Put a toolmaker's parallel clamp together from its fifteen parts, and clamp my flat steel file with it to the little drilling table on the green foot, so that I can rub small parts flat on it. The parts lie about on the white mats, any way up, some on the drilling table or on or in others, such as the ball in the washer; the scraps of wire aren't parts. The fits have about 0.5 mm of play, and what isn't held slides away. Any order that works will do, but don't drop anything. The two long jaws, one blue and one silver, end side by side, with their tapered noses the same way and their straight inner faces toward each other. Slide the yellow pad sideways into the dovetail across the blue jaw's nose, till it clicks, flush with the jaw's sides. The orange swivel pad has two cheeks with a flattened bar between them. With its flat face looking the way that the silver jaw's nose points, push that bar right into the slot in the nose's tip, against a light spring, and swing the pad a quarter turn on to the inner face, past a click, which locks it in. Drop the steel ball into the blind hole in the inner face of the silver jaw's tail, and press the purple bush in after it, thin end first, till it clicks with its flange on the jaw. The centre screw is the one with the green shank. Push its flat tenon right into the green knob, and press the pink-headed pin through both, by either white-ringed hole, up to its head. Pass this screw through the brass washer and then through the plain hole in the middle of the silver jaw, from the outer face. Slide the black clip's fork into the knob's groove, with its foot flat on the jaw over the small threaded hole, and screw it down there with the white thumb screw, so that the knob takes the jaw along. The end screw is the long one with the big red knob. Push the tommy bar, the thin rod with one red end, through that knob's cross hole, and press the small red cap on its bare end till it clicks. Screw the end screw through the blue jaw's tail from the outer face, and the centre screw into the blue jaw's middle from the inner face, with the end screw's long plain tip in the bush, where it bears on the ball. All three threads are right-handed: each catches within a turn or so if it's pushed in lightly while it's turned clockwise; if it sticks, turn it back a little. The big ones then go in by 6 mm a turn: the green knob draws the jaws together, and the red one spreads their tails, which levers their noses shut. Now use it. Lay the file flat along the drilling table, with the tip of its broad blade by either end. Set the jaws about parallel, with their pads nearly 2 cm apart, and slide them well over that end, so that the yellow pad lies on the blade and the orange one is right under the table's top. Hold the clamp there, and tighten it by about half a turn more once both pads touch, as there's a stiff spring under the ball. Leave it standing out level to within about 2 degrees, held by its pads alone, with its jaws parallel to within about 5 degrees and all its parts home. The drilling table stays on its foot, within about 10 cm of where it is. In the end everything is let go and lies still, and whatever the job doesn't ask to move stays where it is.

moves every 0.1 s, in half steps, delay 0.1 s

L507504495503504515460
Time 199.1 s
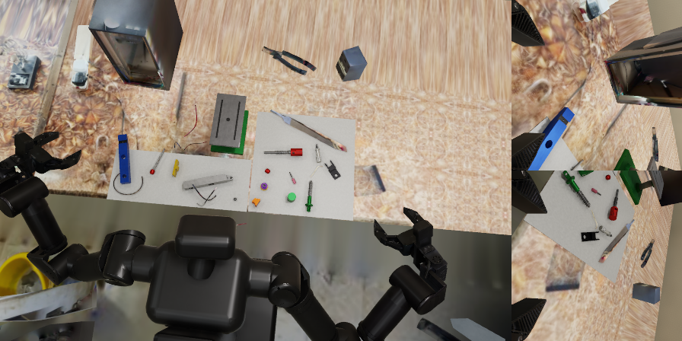C574 R607827309470558576593500537103e567818208 L342826372550557565579501439103e347828269

L514508491505510530460
L519512488508514535460
L519514488506514534475e496492454
L519516488506514534490e492486453
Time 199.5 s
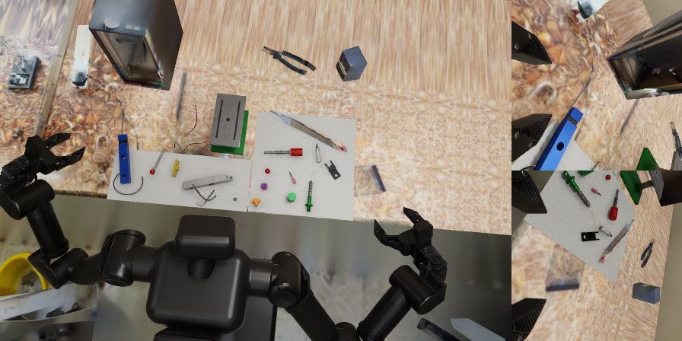C574 R607827309470558576593500537103e567818208 L344827371543563565572519434062e348829265

L518516484504514536500
L518516486505514534500
L519514488506516534500
L520514486506518534500
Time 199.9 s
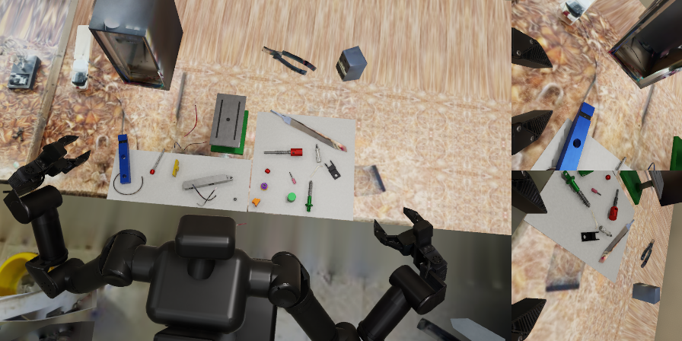C574 R607827309470558576593500537103e567818208 L348830369532570564558539428056e347827257

L520514486505518534500
L517514488505518532500e497486469
L519514488505520532500
L518514486503520533500
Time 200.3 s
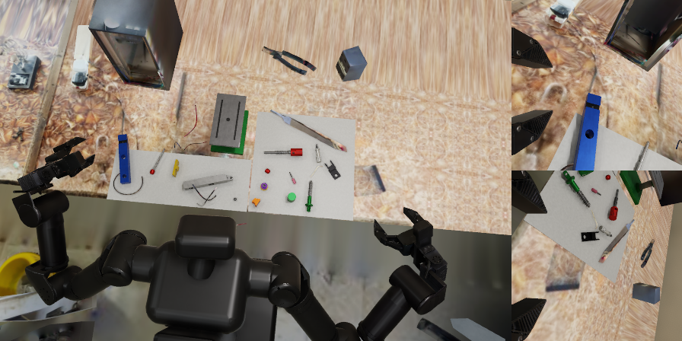C574 R607827309470558576593500537103e567818208 L352832367523574564536554424056e347826252

L520514486503520531500
L519512488503520531500
L517512488503520531500
L519512488503522530500
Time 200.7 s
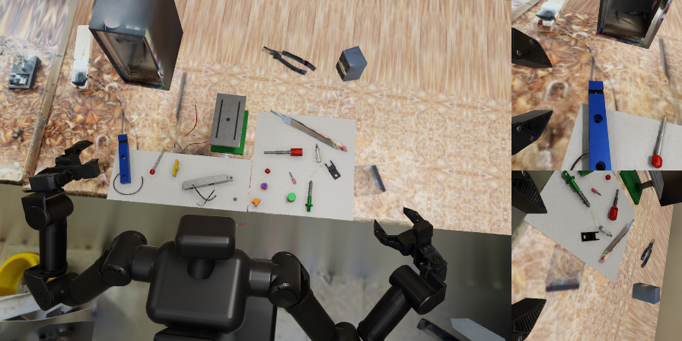C574 R607827309470558576593500537103e567818208 L355834365514576563511562422056e347823247

L519512488503524530500
L519512488502524529500
L520512486502524529500
L519510488502524529500
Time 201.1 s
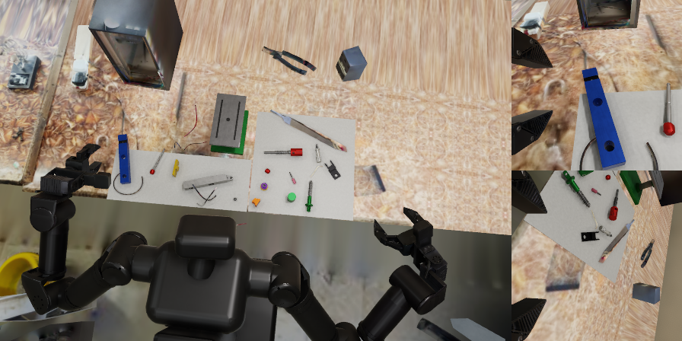C574 R607827309470558576593500537103e567818208 L359836363508577563484563424056e346821244

L519510488502524529500
L519510490502526529500
L519510488500526529500
L519510488498526528500
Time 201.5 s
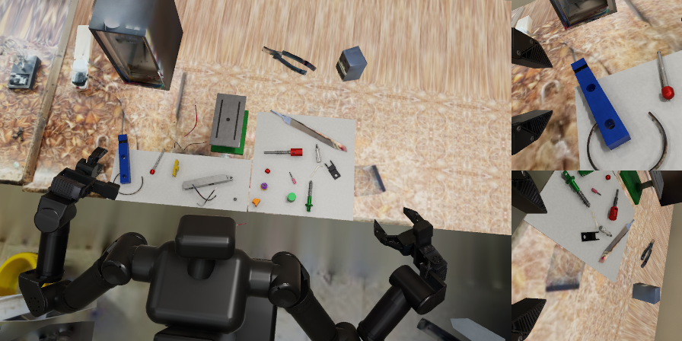C574 R607827309470558576593500537103e567818208 L362838361503578563458558430056e345818242

L521510490500528529500
L521510490500528527500
L519510488498528526500
L519508490496528526500
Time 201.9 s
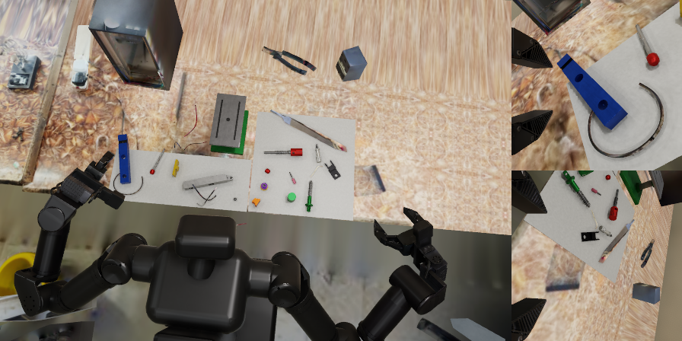C574 R607827309470558576593500537103e567818208 L366840359500579562435547440056e342814243

L521508490496528526500
L521508490498528528500
L521510488496528526500
L521510488494530525500
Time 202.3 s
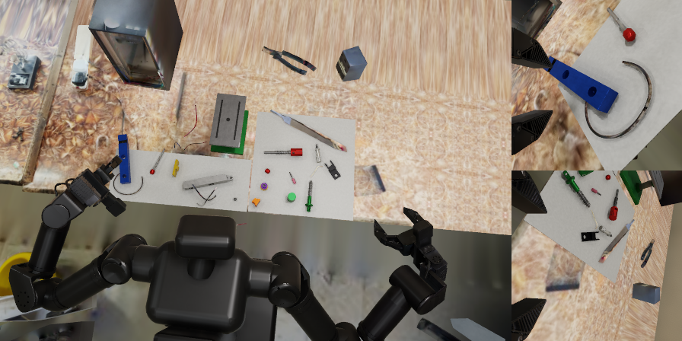C574 R607827309470558576593500537103e567818208 L370842357497580560417531454056e340809245

L521508490496530526500
L520508492497526524500
L516508491496522519500
L514506493494520515500
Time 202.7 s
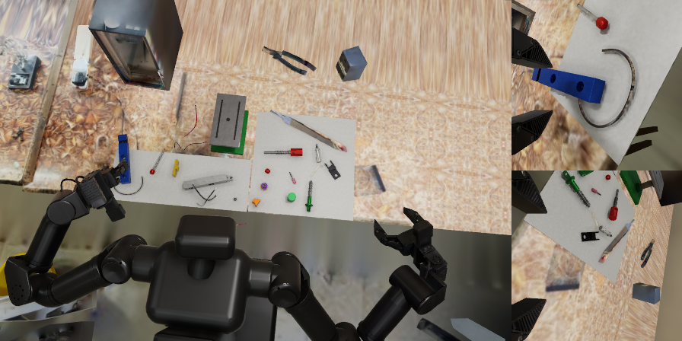C574 R607827309470558576593500537103e567818208 L373844355494581559406515470056e337805249

L507502497498510510500
L504502499498508508500
L507504495498510510500
L510506494495514511500
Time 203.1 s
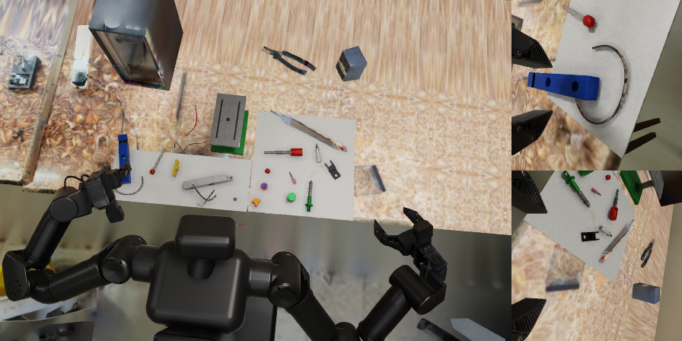C574 R607827309470558576593500537103e567818208 L375845354493582557403507478056e335803252

L512506494495514511500
L507504495498512510500
L505502497499506506500
L504500499
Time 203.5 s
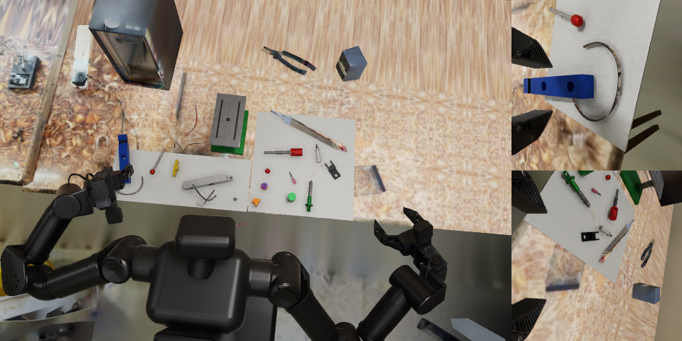C574 R607827309470558576593500537103e567818208 L376846353492582556401500486056e334801255

hold
hold
hold
L500514508500500500487
